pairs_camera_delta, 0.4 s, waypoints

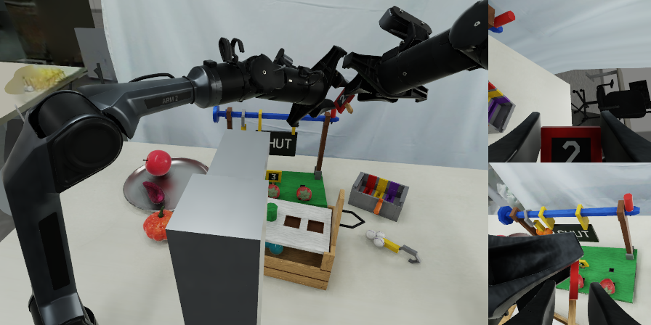R 208 -132 559, -36 8 93, 90 27 33, 23. L 184 -138 602, 80 -3 60, 41 -70 -58, 43. Camera 566, 0 -83 -56

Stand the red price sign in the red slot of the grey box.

R: position x=-4 y=+5 z=+12 rotation rx=-0.4 ry=-0.3 rz=+0.0 grip=-1 | L: position x=+0 y=-1 z=+0 rotation rx=+0.1 ry=-0.1 rz=-0.2 grip=-11
